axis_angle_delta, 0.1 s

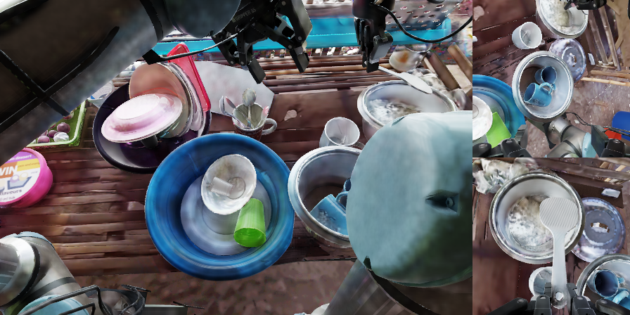R 567 -264 294, -25 -27 -93, -94 -14 29, 20. L 390 -52 437, -29 -54 -79, -25 -76 60, 75. Camera 66 -17 768, 46 6 -89, 8 -100 -3

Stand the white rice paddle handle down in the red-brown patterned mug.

right position: -0.1 0.4 1.6; rotation: 0.60 -0.79 0.08 0.1; gripper: 0.0
left gripper: 7.5
